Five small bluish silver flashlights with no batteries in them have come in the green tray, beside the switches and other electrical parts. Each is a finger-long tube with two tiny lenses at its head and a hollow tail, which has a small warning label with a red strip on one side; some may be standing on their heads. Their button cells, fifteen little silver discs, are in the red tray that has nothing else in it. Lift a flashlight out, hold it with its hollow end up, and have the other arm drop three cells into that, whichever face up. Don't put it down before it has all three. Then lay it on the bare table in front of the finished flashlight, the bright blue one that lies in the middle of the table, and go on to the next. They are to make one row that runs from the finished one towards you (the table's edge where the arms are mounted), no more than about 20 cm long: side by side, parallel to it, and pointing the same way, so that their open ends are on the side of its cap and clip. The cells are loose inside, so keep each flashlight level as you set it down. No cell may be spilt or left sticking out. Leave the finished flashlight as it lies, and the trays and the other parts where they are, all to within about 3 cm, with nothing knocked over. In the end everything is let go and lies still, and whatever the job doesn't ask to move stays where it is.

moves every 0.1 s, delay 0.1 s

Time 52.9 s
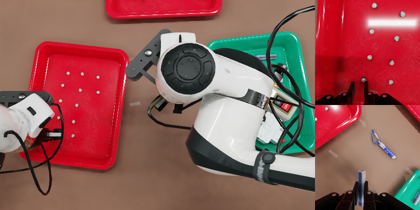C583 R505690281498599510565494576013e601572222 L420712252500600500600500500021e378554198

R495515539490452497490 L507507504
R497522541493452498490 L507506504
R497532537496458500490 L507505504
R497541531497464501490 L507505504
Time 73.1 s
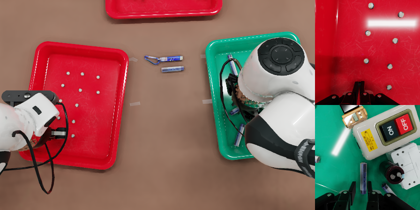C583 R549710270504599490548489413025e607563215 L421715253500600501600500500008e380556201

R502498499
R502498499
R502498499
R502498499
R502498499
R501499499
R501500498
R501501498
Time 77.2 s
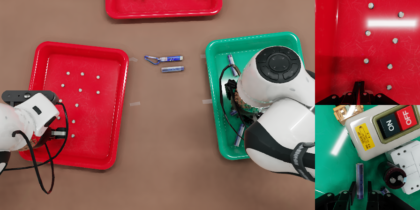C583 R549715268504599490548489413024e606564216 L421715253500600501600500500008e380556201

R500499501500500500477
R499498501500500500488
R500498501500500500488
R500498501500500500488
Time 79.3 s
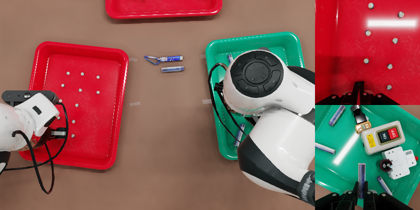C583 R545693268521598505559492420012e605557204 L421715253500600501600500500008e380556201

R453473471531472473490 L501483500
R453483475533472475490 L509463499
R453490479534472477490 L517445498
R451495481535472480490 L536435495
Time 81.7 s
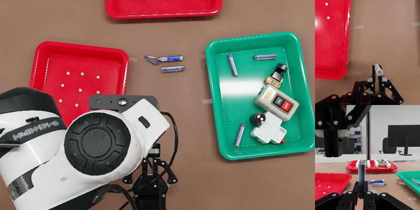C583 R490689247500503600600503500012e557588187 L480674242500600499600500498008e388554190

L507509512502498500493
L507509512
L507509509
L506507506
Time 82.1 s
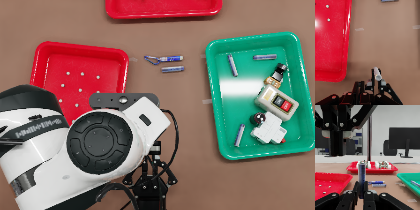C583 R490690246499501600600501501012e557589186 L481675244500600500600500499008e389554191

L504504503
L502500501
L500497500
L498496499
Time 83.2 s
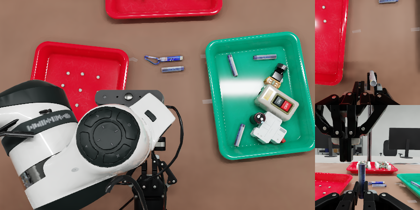C583 R490689247499501600600501501012e557589186 L483677246500600500600500500008e390556194

L496499498
L496501498
L496501498
L497501498
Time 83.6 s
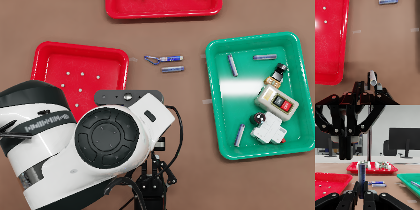C583 R490689247499501600600501501012e557589186 L483676246500600501600500500008e390555193

L498501499
hold
hold
hold
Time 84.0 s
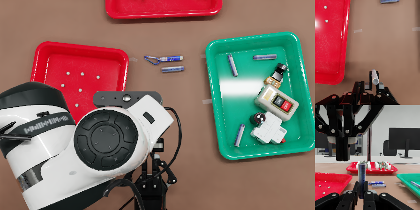C583 R490689247499501600600501501012e557589186 L482677245500600501600500500008e390555193

hold
L507499500
L514497500
L518498500
L523498501
L522500501
L521503502
L519507503
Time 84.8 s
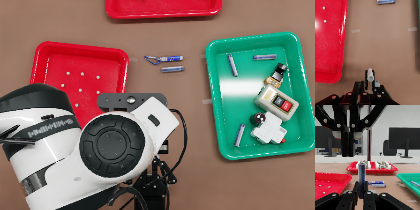C583 R490689247499502600600501501012e557589186 L485675244500600502600500500008e390555192

L517509504
L515509505
L514508505
L513507504
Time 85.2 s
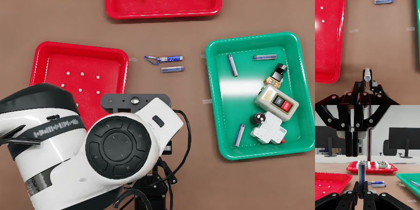C583 R490690247499502600600501501012e557589186 L486675244500600502600500500008e391556193

L513506504
L512506504
L511506503
L509505503
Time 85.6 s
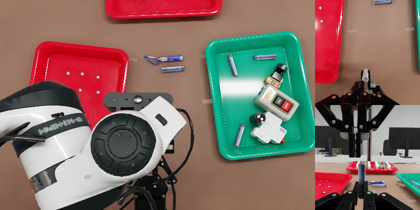C583 R490690247499502600600501501012e557589186 L488676245500600501600500500008e392557194

L505503502
L502500501
L499498500
L498497499
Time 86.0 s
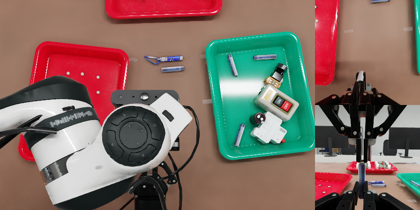C583 R490690247499502600600501501012e557589186 L490678246500600500600500500008e394559197

L497497499
L497497499
L497497499
L497497499
L497497499
L497497499
L497498499
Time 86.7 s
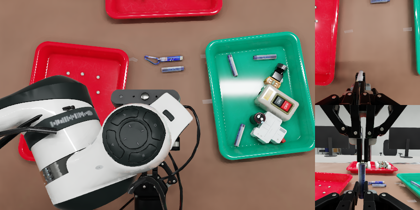C583 R490689247499502600600501501012e557589186 L490677246500600500600500500008e394559197

L497499499
L497501498
L497502498
L498502498
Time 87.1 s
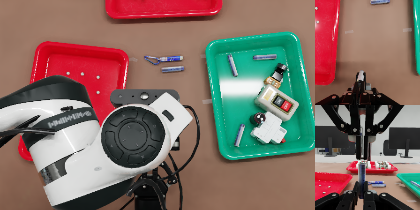C583 R490689247499502600600501501012e557589186 L490676246500600500600500500008e394558196

hold
hold
hold
hold
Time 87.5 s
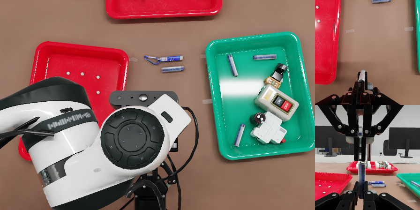C583 R490689247499502600600501501012e557589186 L489677245499600500600501500008e393558196

hold
L502501501
hold
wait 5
L500501500500500500514
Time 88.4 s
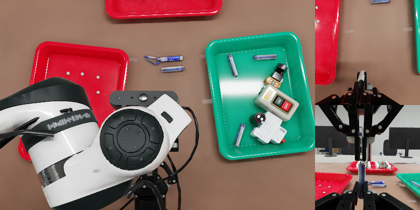C583 R490689247499502600600501501012e557589186 L489677245500600501600500500008e393558196

L500500500500500500513
L500500500500500500513
hold
hold
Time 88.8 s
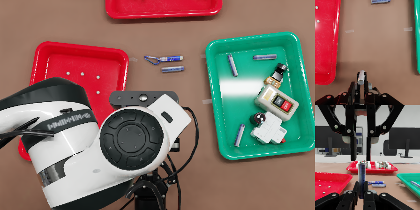C583 R490689247499502600600501501012e557589186 L489677245500600501600500500021e393558196

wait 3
L496492501
L490484501
L473487514
L456492526
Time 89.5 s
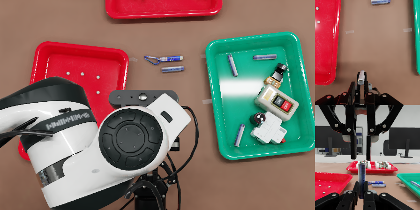C583 R490689247499502600600501501012e557589186 L489676246500600501600500500021e393558196

L443513541
L438532550
L441547553497501499500
L445556553497502498500
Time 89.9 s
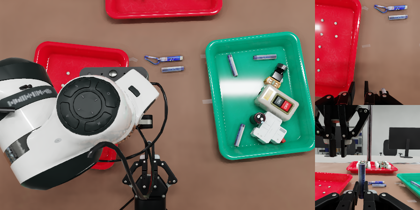C583 R490689247499502600600501501012e557589186 L473679259499600503600501502021e388556197

L452560552497502498500
L457562552497503499500
L468560542498503499500
L480556532498503499500
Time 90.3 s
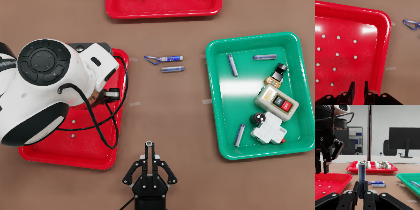C583 R490689247499502600600501501012e557589186 L455695275499600502600501503021e386561206

L493546521499503499500
L502537514499504500500
L506527510499504500500
L507521509499503500500
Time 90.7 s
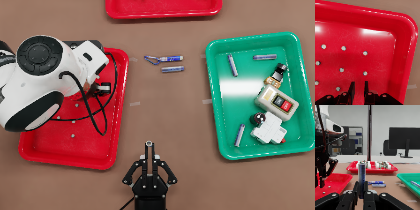C583 R490689247499502600600501501012e557589186 L449708280500600501600500503021e387567214

L507516508
L506513508
L506511507
L506510507
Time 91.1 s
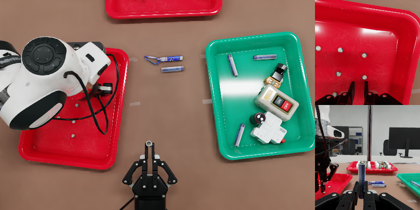C583 R490689247499502600600501501012e557589186 L450712280500600500600500502021e388569216

L506509506
L506508506
L506507506
L506506506
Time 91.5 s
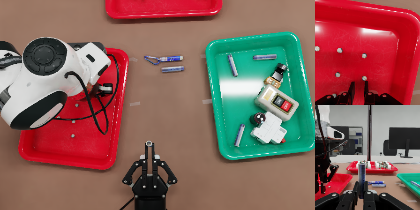C583 R490689247499502600600501501012e557589186 L450713280500600500600500502021e388569217

L506506507
L505506506
L504505504
L502503502
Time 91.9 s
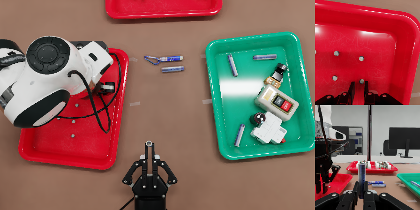C583 R490689247499502600600501501012e557589186 L451714282500600501600500501021e388571218

L500501500
L498498499
L497497498
L498497498
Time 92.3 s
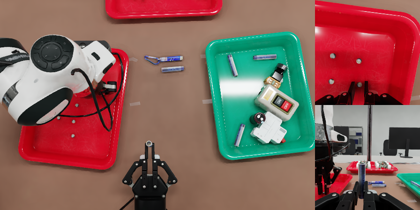C583 R490689247499502600600501501012e557589186 L452715282500600500600500500021e389572219

L498497498
L498497499
L498497499
L498497499
L499497499
L499497499
L499497499
L499498498
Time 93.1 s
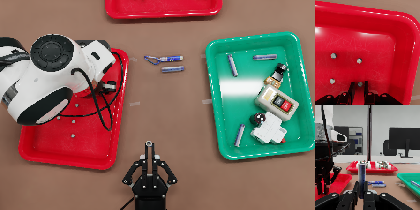C583 R490689247499502600600501501012e557589186 L452715282500600500600500500021e389572219

L499499498
L499500498
L499501497
L499501497
L499501497
L499500498
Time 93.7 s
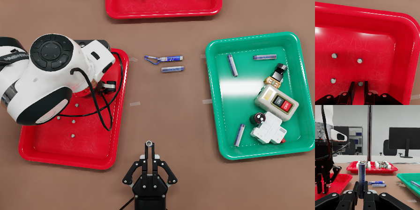C583 R490689247499502600600501501012e557589186 L451714282500600500600500500021e389572218

hold
hold
hold
hold
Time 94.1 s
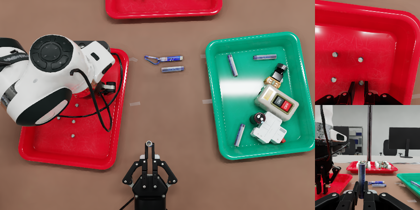C583 R490689247499502600600501501012e557589186 L451714282499600500600501500021e389571218

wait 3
L501503501
L501504501
L501504501
L501505501
L501504501
L501504501
L501504502
L501504502
L501504502
L501504501
L502504501
L502504501
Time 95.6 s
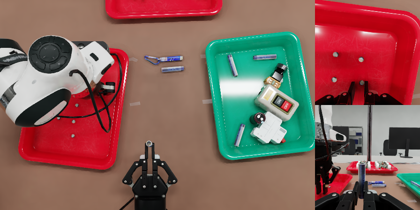C583 R490689247499502600600501501012e557589186 L451714282500600500600500500021e389571218

L502503501
L502502501
L502501502
L502500502
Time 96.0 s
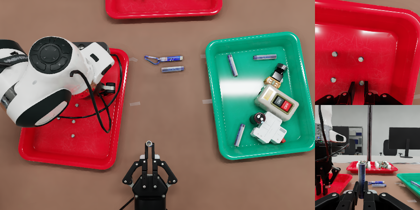C583 R490689247499502600600501501012e557589186 L451715281500600500600500500021e389572219

L502500502
L502500502500500500482
L502500502500500500482
L501500501500500500484
L501500501500500500495
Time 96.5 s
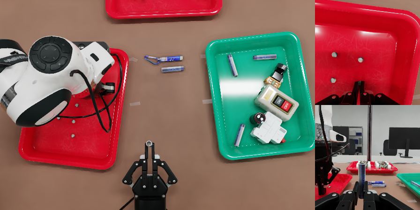C583 R490689247499502600600501501012e557589186 L451715282500600500600500500008e389572219

L501500501500500500495
L501500501500500500495
hold
hold
hold
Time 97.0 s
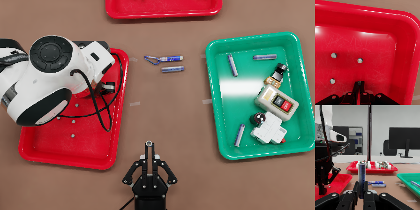C583 R490689247499502600600501501012e557589186 L451715282500600501600500500008e389572219

hold
L500491499
L500482499
L504460492
L508440483
L517424465
L523415450
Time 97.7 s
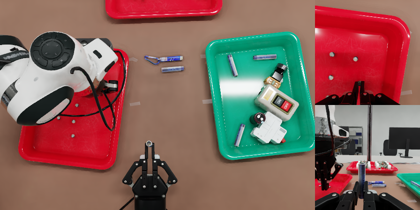C583 R490689247499502600600501501012e557589186 L455708281501600500600499500008e389569216

L526416438
L526422430
L524428428
L523432429
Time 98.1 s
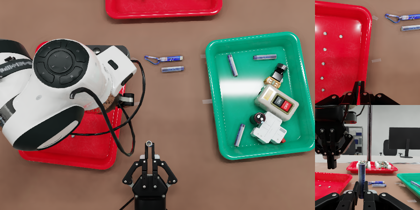C583 R490689247499502600600501501012e557589186 L468685267501600500600499498008e388559202

L522452439
L521470449
L514495465
L509513478
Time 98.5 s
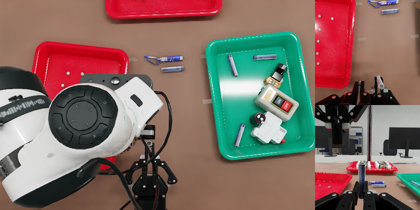C583 R490689247499502600600501501012e557589186 L479670250501600501600499498008e387554191

L503519490
L501521497
L500518500
L500513502
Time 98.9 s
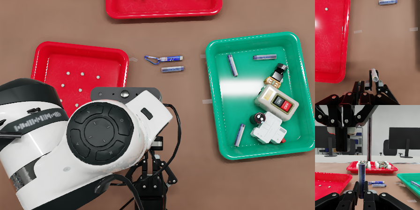C583 R490689247499502600600501501012e557589186 L482674246501600499600499499008e389555192

L499508502
L499504503
L499501503
L498500503
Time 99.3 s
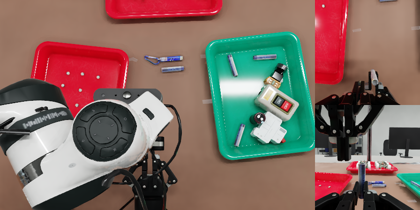C583 R490689247499502600600501501012e557589186 L482677246501600498600499499008e390556194

L498500503
L498500503
L498500502
hold
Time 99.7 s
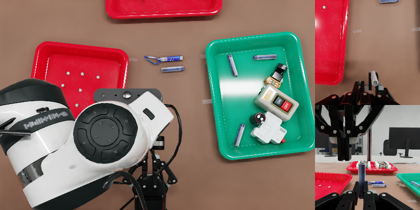C583 R490689247499502600600501501012e557589186 L482677246500600500600500500008e390556194

hold
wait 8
L506499498
L512497496
L517497496
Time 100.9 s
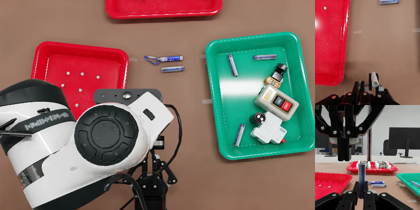C583 R490689247499502600600501501012e557589186 L482677246500600500600500500008e390556193

L521498497
L520499500
L518501502
L514503503
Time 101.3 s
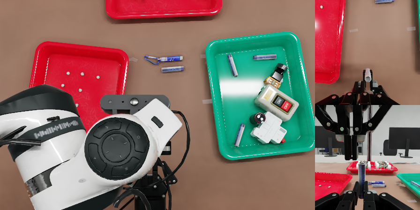C583 R490689247499502600600501501012e557589186 L486676244500600502600500500008e391556193

L512503504
L509502504
L508501504
L506500503
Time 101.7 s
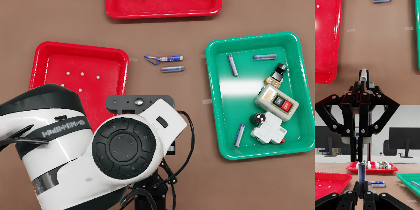C583 R490689247499502600600501501012e557589186 L488677244501600502600499500008e392557194

L506500503
L506499503
L505500502
L504500502
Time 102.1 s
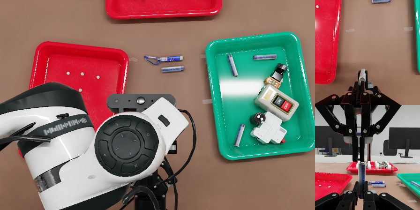C583 R490689247499502600600501501012e557589186 L489677245500600501600500500008e393557195

L502501501
hold
hold
hold
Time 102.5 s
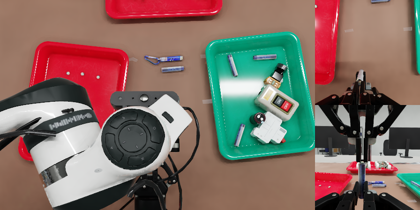C583 R490689247499502600600501501012e557589186 L490677245500600500600500500008e394558196

L499498499
L499498499
L499498499
L498498499
L498498500
L498498500
L498498500
L498498500
L498498500
L498498500
L498499500
L498499499
hold
L498501499
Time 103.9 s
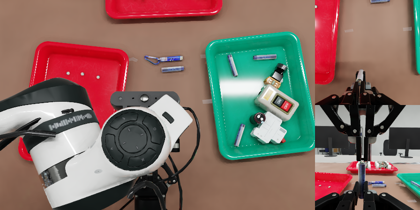C583 R490689247499502600600501501012e557589186 L490677245500600500600500500008e394558196

L498501499
L499501499
L498502499
L497502498
L497502498
L498501499
hold
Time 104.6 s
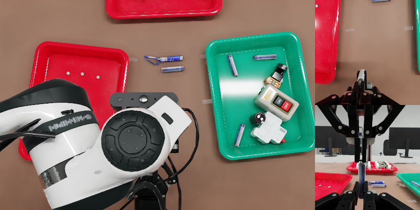C583 R490689247499502600600501501012e557589186 L489677245499600500600501500008e394558196

hold
hold
hold
hold
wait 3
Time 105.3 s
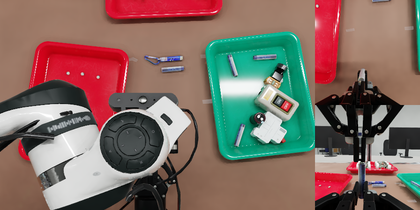C583 R490689247499502600600501501012e557589186 L489677245500600501600500500008e393558196

L501500501
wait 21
L502500500
L502500501
hold
hold
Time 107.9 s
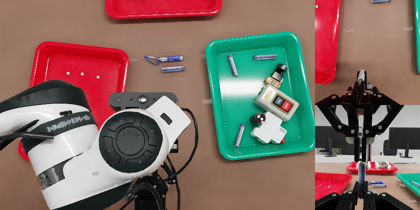C583 R490689247499502600600501501012e557589186 L489677245500600501600500500008e393558196

hold
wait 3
L501501500500500500514
L501501500500500500512
L501501500500500500512
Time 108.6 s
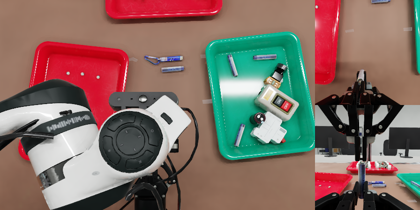C583 R490689247499502600600501501012e557589186 L489677245500600501600500500014e393558196

hold
hold
hold
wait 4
L495492500
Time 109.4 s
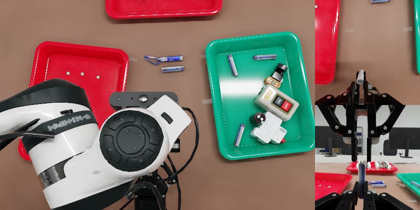C583 R490689247499502600600501501012e557589186 L490677245500600501600500500020e393558196

L489484500
L467486502
L444489504
L421509507
L406528507
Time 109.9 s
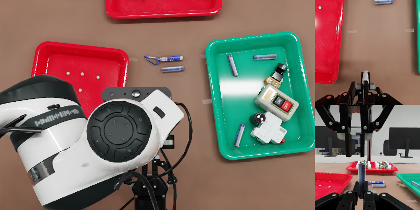C583 R490689247499502600600501501012e557589186 L485675247501600499600499501020e391557195

L400543506
L399551505
L403552504
L408551503
